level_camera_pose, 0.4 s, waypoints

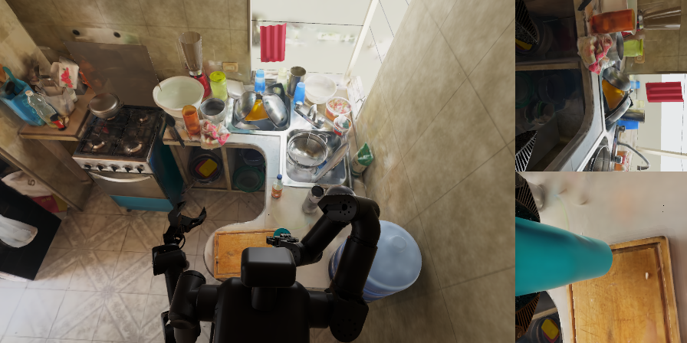R 133 1214 420, 3 89 46, -100 0 5, 79. L -277 1212 603, 30 27 91, 95 -1 -31, 95. Camera 1383, 2 84 54, 100 -2 0
R533804355503589546400500505079 L431803401530527591595499469095

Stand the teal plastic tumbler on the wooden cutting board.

R512803347483589542408500462038
